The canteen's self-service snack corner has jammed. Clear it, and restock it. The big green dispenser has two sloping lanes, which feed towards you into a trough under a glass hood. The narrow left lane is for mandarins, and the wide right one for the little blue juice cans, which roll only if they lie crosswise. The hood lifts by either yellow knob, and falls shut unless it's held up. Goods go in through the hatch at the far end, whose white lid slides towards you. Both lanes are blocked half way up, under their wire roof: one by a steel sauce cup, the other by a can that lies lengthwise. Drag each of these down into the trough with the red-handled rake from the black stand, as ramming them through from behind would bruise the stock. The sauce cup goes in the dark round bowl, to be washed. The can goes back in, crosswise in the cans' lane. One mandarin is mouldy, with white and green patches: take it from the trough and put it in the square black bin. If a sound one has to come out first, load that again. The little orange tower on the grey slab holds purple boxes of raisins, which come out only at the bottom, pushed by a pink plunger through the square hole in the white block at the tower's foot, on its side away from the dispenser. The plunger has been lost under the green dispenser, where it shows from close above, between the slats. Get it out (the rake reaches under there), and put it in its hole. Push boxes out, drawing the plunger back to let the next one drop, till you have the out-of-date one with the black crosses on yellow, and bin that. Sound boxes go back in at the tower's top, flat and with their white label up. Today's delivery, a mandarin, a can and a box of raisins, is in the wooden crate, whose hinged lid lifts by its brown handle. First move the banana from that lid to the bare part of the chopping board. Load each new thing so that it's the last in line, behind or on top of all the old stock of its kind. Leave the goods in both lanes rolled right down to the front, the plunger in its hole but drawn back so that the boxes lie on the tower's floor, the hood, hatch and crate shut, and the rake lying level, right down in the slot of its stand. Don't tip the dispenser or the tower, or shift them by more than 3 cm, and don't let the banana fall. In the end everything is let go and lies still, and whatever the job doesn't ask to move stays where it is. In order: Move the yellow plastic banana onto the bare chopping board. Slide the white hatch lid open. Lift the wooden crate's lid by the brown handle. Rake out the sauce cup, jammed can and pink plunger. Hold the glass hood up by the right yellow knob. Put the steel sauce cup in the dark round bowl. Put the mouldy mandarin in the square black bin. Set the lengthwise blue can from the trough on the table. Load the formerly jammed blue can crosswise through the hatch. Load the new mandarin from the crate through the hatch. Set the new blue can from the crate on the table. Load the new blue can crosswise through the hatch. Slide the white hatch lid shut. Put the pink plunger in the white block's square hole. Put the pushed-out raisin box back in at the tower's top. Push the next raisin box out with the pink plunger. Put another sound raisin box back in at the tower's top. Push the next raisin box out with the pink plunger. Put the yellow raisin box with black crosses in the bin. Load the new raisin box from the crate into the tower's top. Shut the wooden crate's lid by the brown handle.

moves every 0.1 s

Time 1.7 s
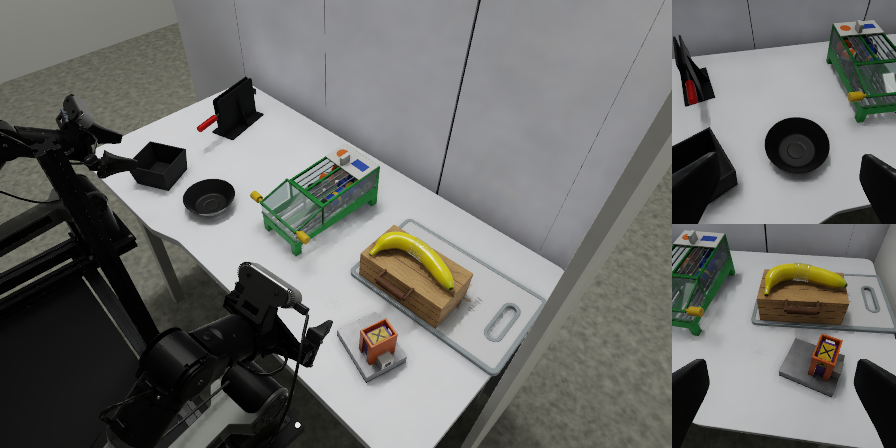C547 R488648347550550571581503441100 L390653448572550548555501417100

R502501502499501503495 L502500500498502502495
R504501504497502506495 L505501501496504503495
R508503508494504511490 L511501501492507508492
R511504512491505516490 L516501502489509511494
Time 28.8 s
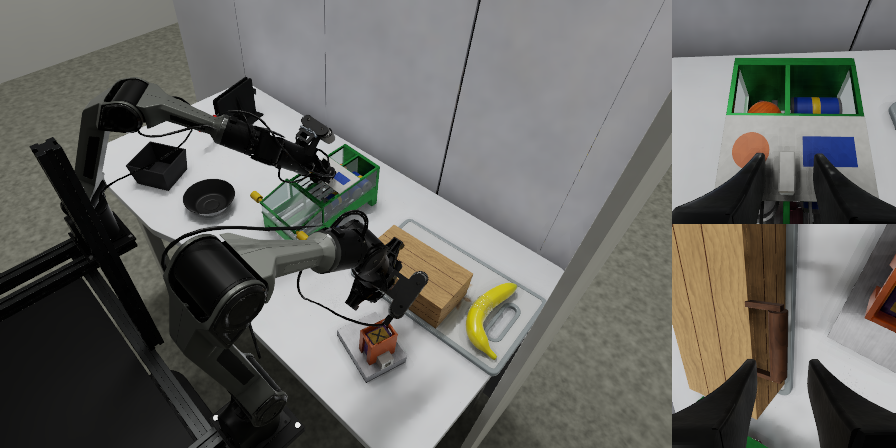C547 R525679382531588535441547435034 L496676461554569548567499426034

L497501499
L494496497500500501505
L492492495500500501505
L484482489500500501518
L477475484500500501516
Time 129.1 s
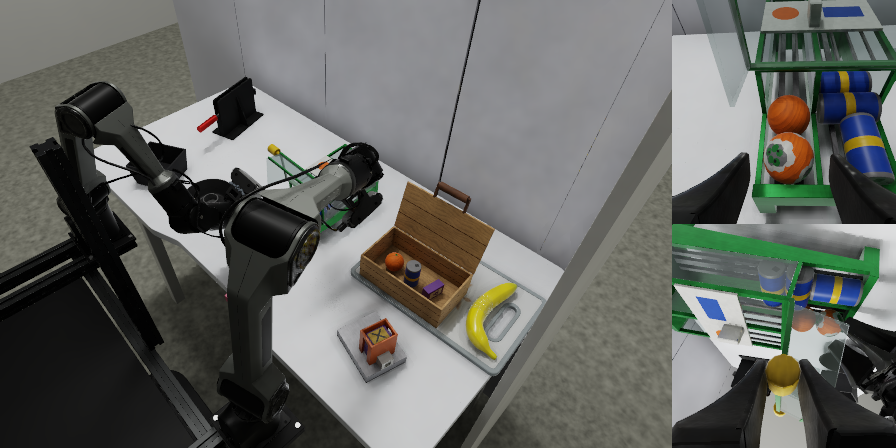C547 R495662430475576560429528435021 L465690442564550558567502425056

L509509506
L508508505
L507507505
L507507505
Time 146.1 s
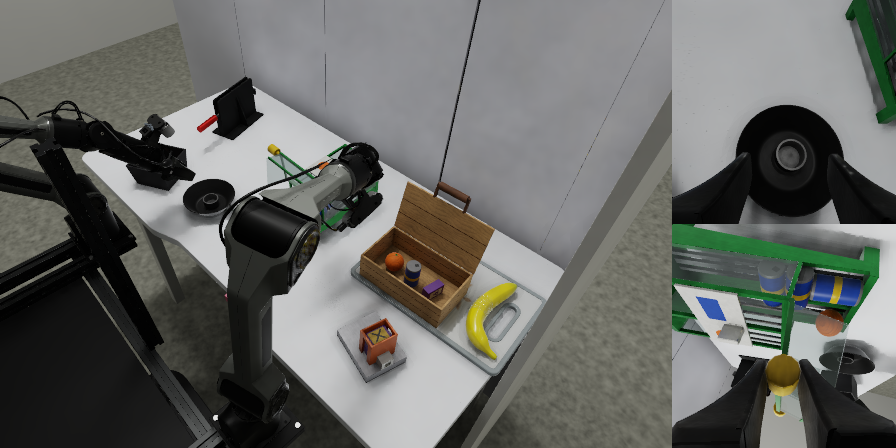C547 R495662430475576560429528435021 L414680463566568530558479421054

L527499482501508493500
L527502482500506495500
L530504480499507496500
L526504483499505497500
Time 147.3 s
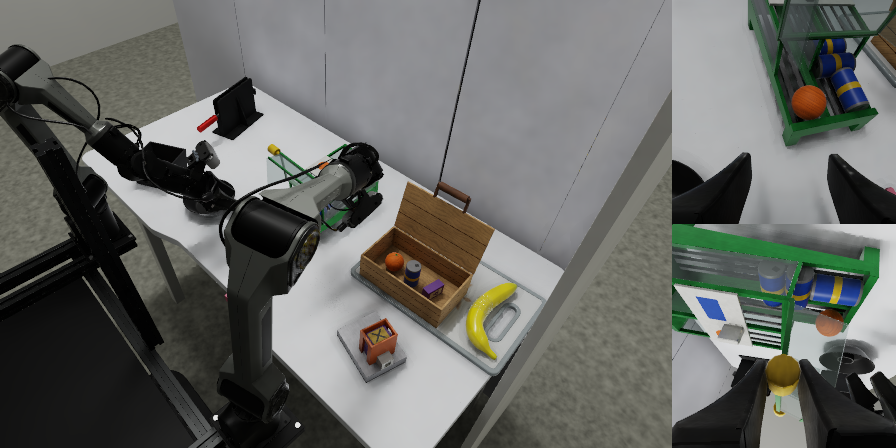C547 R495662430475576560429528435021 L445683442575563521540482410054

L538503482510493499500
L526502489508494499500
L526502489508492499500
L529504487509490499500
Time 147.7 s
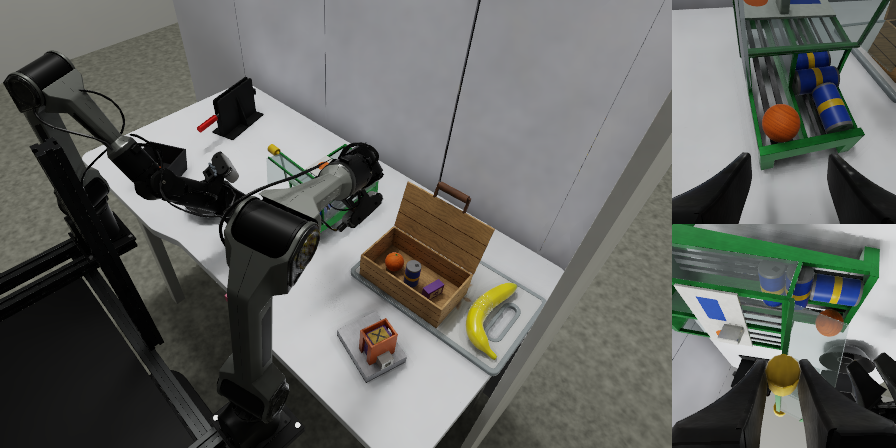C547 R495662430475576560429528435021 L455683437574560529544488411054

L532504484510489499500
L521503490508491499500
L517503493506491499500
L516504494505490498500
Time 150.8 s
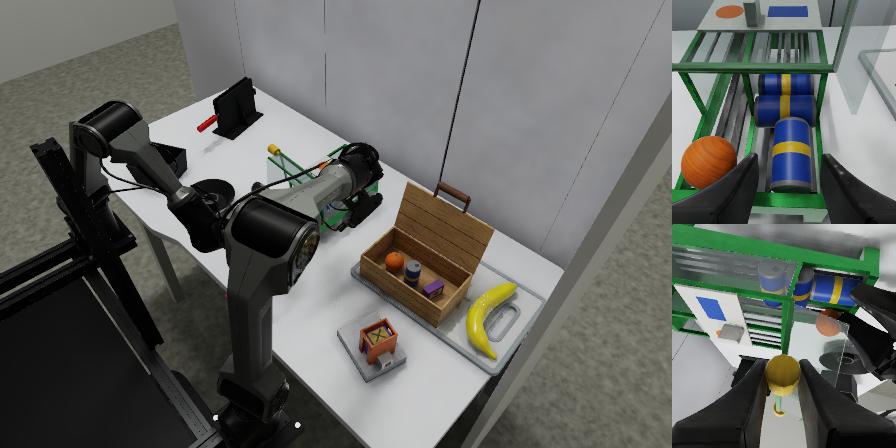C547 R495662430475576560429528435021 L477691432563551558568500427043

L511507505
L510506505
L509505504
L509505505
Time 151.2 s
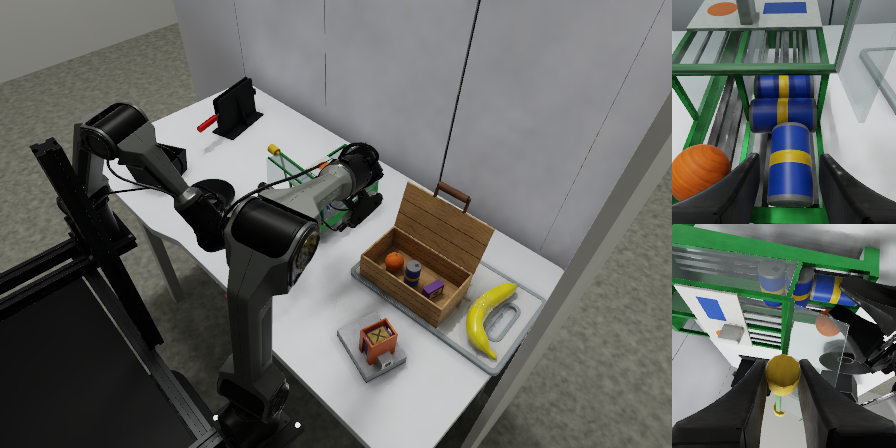C547 R495662430475576560429528435021 L479693433563551558567501426042

L509505505
L507504504
L505503502
L504502500
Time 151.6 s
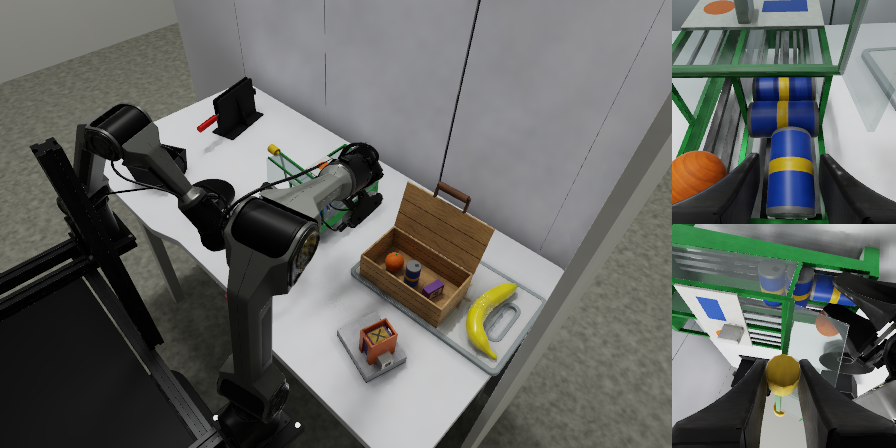C547 R495662430475576560429528435021 L481693434564551558567501426042

L504501500
L503501500
L502500500
hold
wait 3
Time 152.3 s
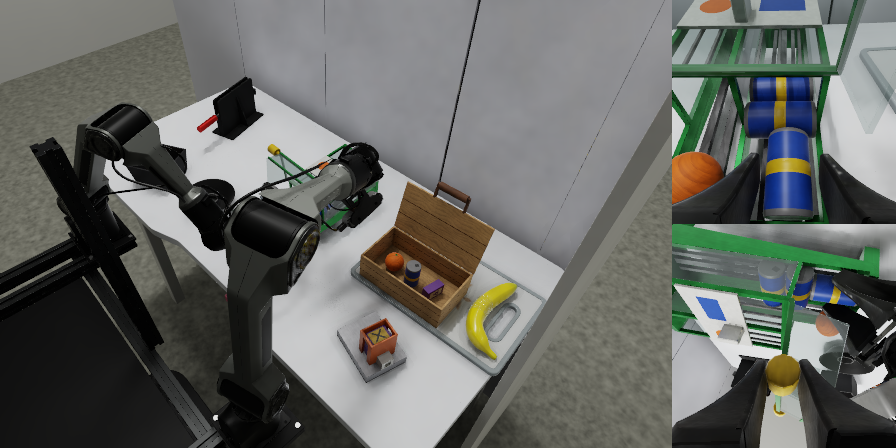C547 R495662430475576560429528435021 L481694434564551557567500426042

hold
hold
hold
hold
L500500500500500500495
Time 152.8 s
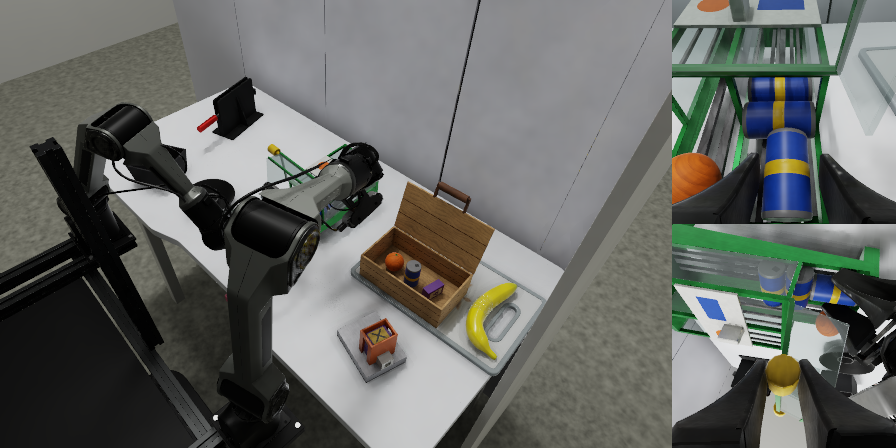C547 R495662430475576560429528435021 L481694434564551557566500425042

L500500500500500500495
L500500500500500500492
L500500500500500500492
L500500500500500500492
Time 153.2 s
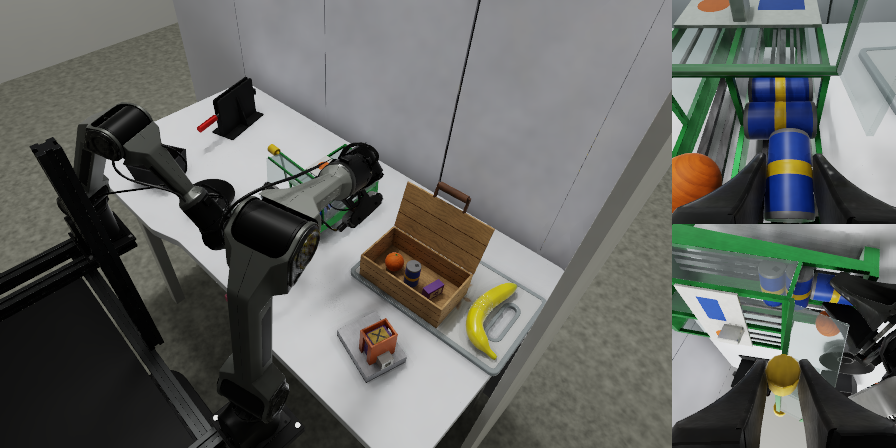C547 R495662430475576560429528435021 L481694434564551557566500425032

L500500500500500500492
L500500500500500500495
L500500500500500500495
L499497499500500500506
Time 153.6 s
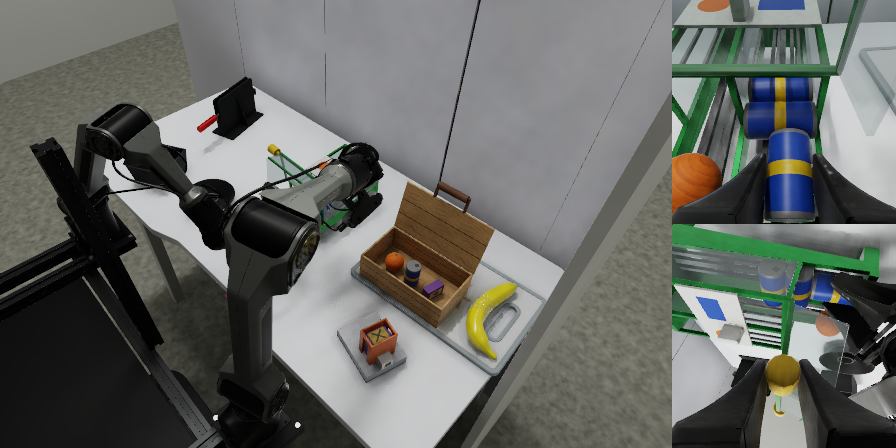C547 R495662430475576560429528435021 L481694434564551557566500425032

L499494499
L495487495
L490480492
L483476486
L476476482501501499500
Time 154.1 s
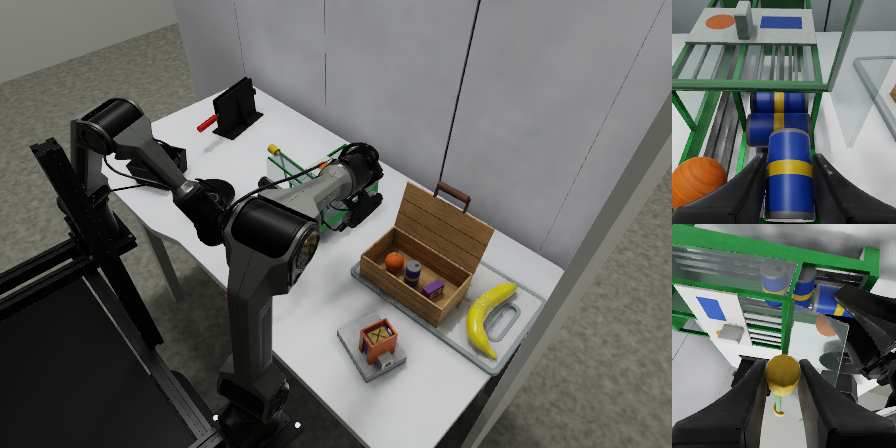C547 R495662430475576560429528435021 L480688432565551556566498425032

L476483482
L480487488502500499500
L487491496
L491494501
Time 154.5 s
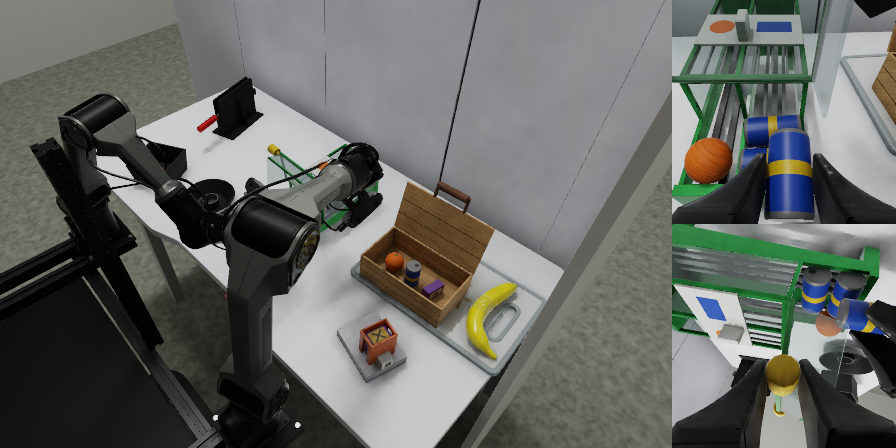C547 R495662430475576560429528435021 L475685427567550555564498423032

L493496502
L494497503
L494497503
L494497502
L494497502
L494497502
L494497502
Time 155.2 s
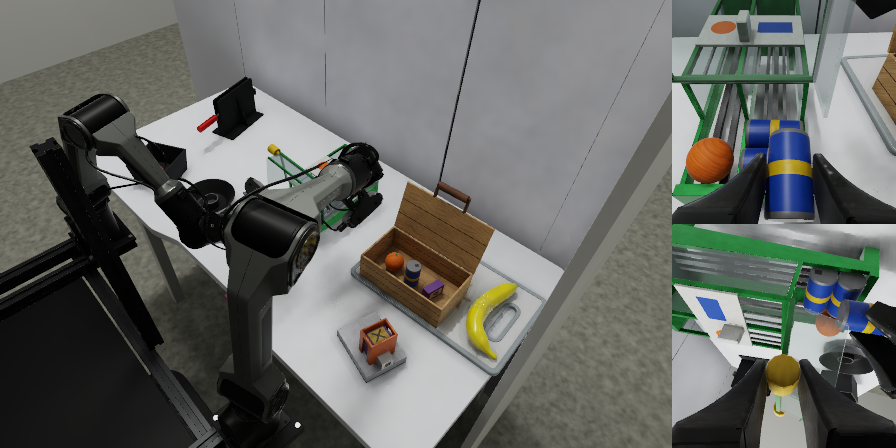C547 R495662430475576560429528435021 L475685427567550555564498424032

L494497502
L495497502
L497498501
hold
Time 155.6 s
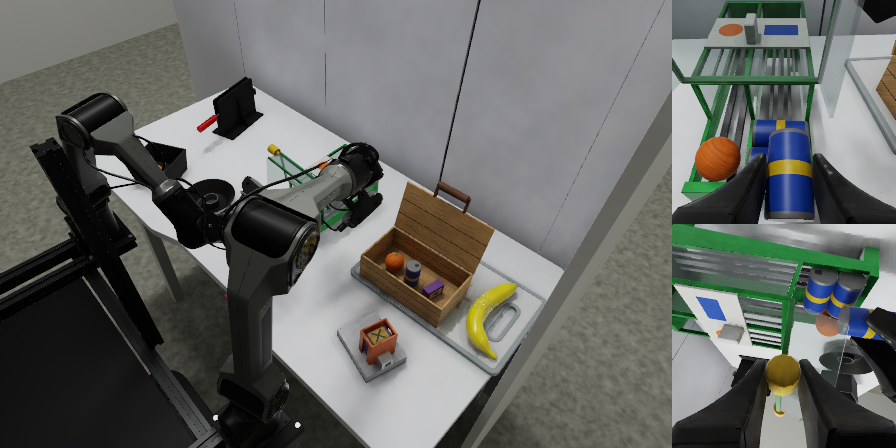C547 R495662430475576560429528435021 L474684428566550556565498424032

hold
hold
L492501505501501502500
L485502510501501503500
L474503516502502505500
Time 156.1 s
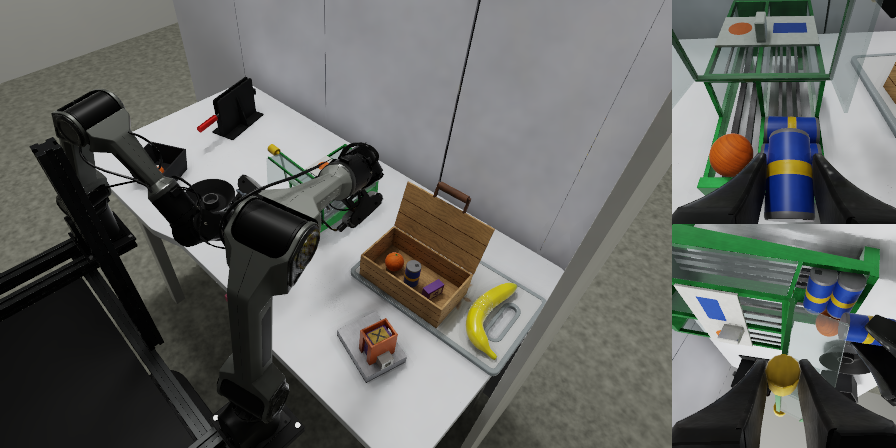C547 R495662430475576560429528435021 L470684430565551557566501424032

L468504519502503506500
L467505519501503507500
L467506519501503506500
L467506519500503506500
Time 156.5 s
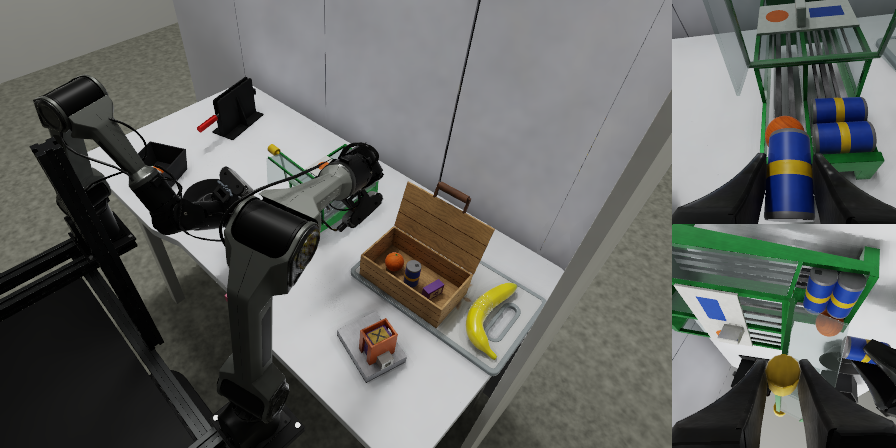C547 R495662430475576560429528435021 L458685436562554557564507423032

L465506520500503506500
L478505513500503504500
L479505515499502504500
L477506519499500504500
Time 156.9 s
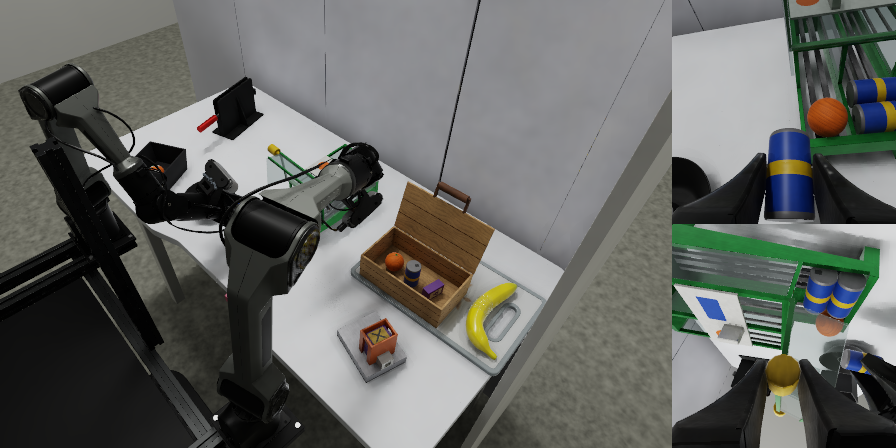C547 R495662430475576560429528435021 L449685441561556557563511423032

L471506524498499505500
L480506517499500504500
L485506521498497503500
L487506528498494502500
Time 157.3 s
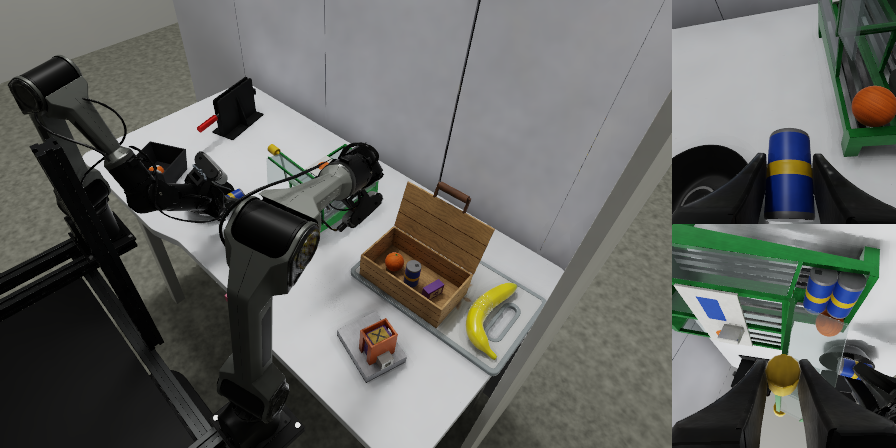C547 R495662430475576560429528435021 L440686450556559559566512426032

L487506531497492502500
L496506535497489501500
L506506537496487499500
L511505533496488499500
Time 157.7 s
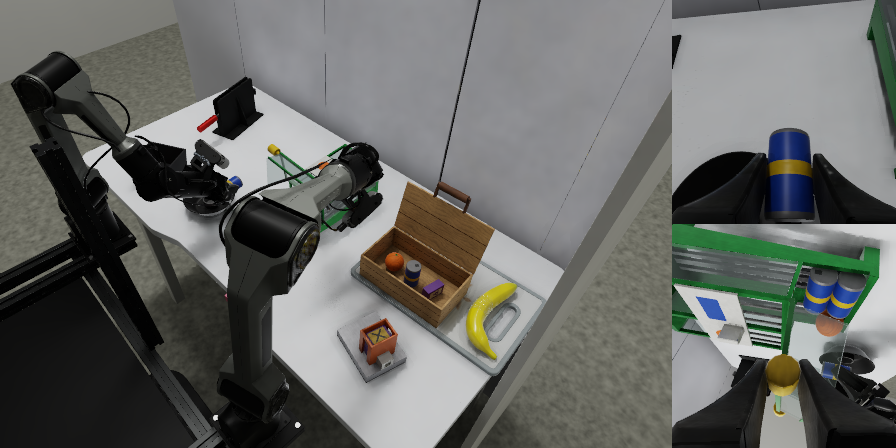C547 R495662430475576560429528435021 L437687462546560565576511436032

L521504530497490497500
L527504530497490497500
L531504531497490496500
L534506531498492495500
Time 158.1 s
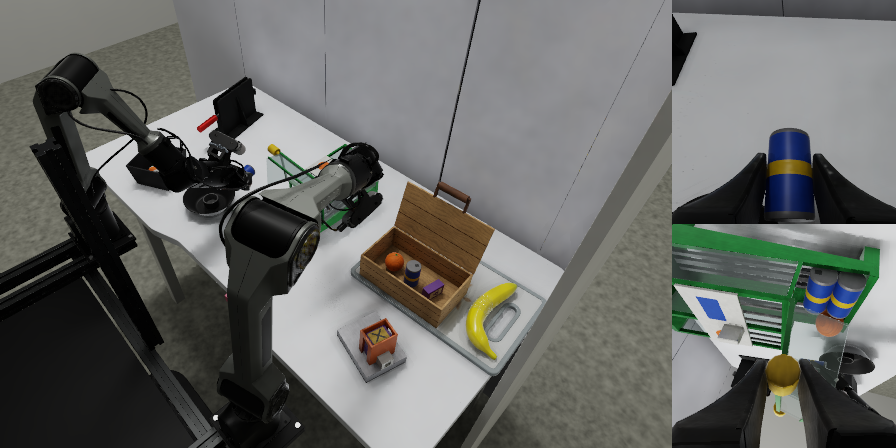C547 R495662430475576560429528435021 L445688472540560570585506447032

L535508529498493495500
L534508526498495495500
L528517520498496496500
L522527515499498497500
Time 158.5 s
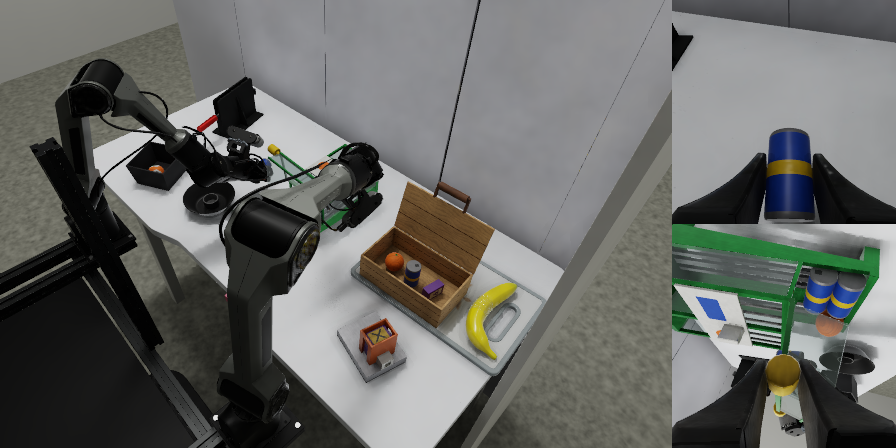C547 R495662430475576560429528435021 L453690480537558572588501453032

L515534508
L510535504
L507527502
L506520502
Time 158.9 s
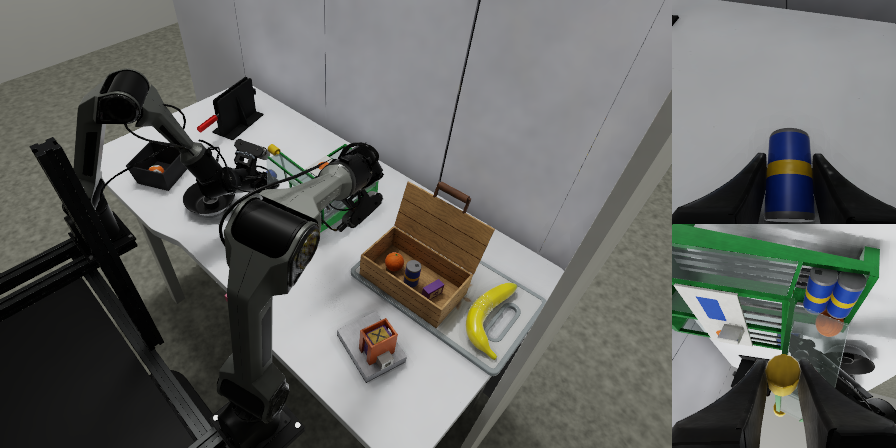C547 R495662430475576560429528435021 L456701481537558572589500454032

L504512502
L503507502
L503504503499500500519
L503503503499500500519
